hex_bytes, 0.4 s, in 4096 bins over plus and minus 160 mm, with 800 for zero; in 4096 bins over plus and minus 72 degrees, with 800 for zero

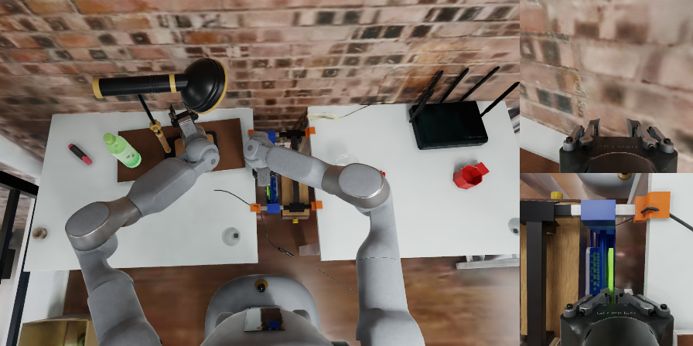R 28 1187 358, 8 100 0, -100 8 -4, 7. L -296 1005 591, -41 38 83, 90 -1 45, 41. Camera 1148, 0 95 31, 100 0 0

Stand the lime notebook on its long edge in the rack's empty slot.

7FD80282C8057FE7FFFFF80080080080080080096F
